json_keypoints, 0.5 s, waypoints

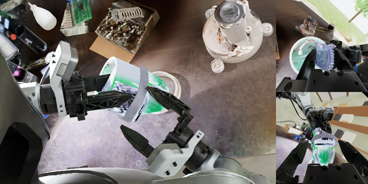R 192 2 126, 63 71 33, 52 -69 50, 82. L 224 22 150, 16 -91 -37, -82 -33 47, 41. Camera -27 -202 705, 38 31 -87, 0 -94 -34
{"right": {"points": [116.7, -82.9, 86.6, 165.6, 37.1, 100.8, 218.1, -33.6, 151.9]}, "left": {"points": [204.4, 131.3, 194.8, 198.6, 11.4, 164.3, 248.7, 31.8, 135.8]}}

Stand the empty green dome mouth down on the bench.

{"right": {"points": [124.3, -76.2, 90.3, 172.3, 44.0, 105.1, 224.6, -26.3, 156.8]}, "left": {"points": [205.3, 131.4, 193.9, 216.0, 18.3, 154.0, 232.4, 24.9, 144.6]}}
